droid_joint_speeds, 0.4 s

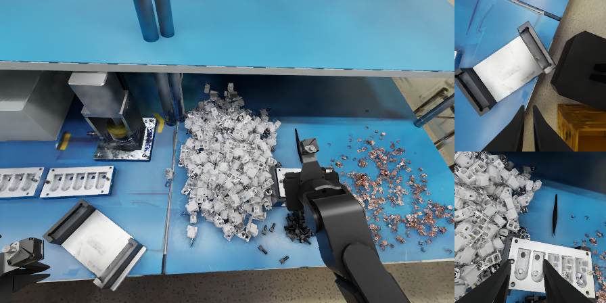R joints -39 28 36 -76 -29 -17 57, 617 -276 121, 71 -8 -70, 8 -98 19, 35. L joints 56 -47 -65 88 67 -34 -68, 452 205 133, 11 -32 -94, -94 -34 0, 9. Camera 432 -68 553, 50 -10 -86, -7 -99 8

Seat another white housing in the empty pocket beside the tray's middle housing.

[-0.25, -0.10, 0.29, 0.01, 0.12, 0.21, 0.44, 0.64, 0.00, 0.00, 0.00, 0.00, 0.00, 0.00, 0.00, 0.91]
